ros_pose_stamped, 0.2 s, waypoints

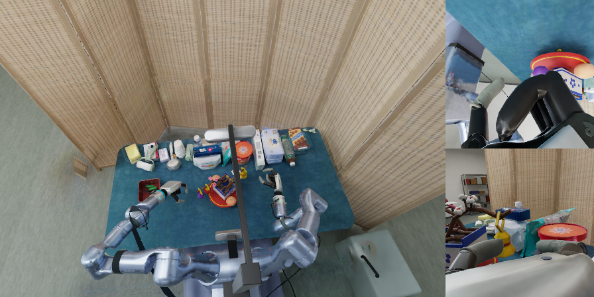R 442 -212 168, 63 77 11, 77 -63 -7, 39, tips -10 90 122, -22 128 146, -32 80 99, -43 85 79, -59 88 69. L 352 213 166, -31 -70 -65, 95 -28 -15, 44, tips 15 89 125, 33 131 145, 27 81 76, 46 85 70, 60 86 57. Camera -117 35 1324, 54 -3 -84, -8 -100 -2
right_pose: {position: {x: 0.4422, y: -0.2116, z: 0.1683}, orientation: {x: -0.611, y: -0.262, z: -0.664, w: 0.342}}
right_gripper: {position: 0.0393}
right_thumb: {thumb_x: -0.0095, thumb_y: 0.0901, thumb_z: 0.1222}
right_index: {index_x: -0.0223, index_y: 0.1277, index_z: 0.1455}
right_middle: {middle_x: -0.0318, middle_y: 0.0797, middle_z: 0.0994}
right_ring: {ring_x: -0.0430, ring_y: 0.0848, ring_z: 0.0786}
right_little: {little_x: -0.0593, little_y: 0.0880, little_z: 0.0685}
left_pose: {position: {x: 0.3525, y: 0.2134, z: 0.1665}, orientation: {x: 0.710, y: 0.566, z: -0.373, w: 0.192}}
left_gripper: {position: 0.0436}
left_thumb: {thumb_x: 0.0152, thumb_y: 0.0892, thumb_z: 0.1252}
left_index: {index_x: 0.0334, index_y: 0.1314, index_z: 0.1446}
left_middle: {middle_x: 0.0272, middle_y: 0.0810, middle_z: 0.0758}
left_ring: {ring_x: 0.0457, ring_y: 0.0853, ring_z: 0.0700}
left_little: {little_x: 0.0603, little_y: 0.0858, little_z: 0.0574}

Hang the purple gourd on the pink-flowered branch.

right_pose: {position: {x: 0.4422, y: -0.2116, z: 0.1683}, orientation: {x: -0.612, y: -0.262, z: -0.663, w: 0.342}}
right_gripper: {position: 0.0454}
right_index: {index_x: -0.0223, index_y: 0.1274, index_z: 0.1455}
right_little: {little_x: -0.0594, little_y: 0.0879, little_z: 0.0686}
left_pose: {position: {x: 0.3494, y: 0.2192, z: 0.1684}, orientation: {x: 0.707, y: 0.568, z: -0.374, w: 0.195}}
left_gripper: {position: 0.0503}
left_thumb: {thumb_x: 0.0150, thumb_y: 0.0896, thumb_z: 0.1246}
left_index: {index_x: 0.0335, index_y: 0.1307, index_z: 0.1445}
left_little: {little_x: 0.0603, little_y: 0.0857, little_z: 0.0574}
